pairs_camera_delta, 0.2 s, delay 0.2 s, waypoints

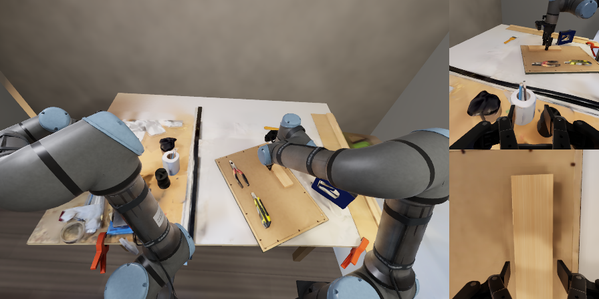R 259 87 1085, -3 66 75, 91 -29 29, 69. L -378 -27 905, 80 21 56, 30 67 -68, 46. Camera 899, 3 -66 -75

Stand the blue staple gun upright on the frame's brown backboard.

R: position x=+0 y=-7 z=-9 | L: position x=+0 y=+0 z=+0 rotation rx=+0.0 ry=-0.3 rz=+0.4 grip=-1
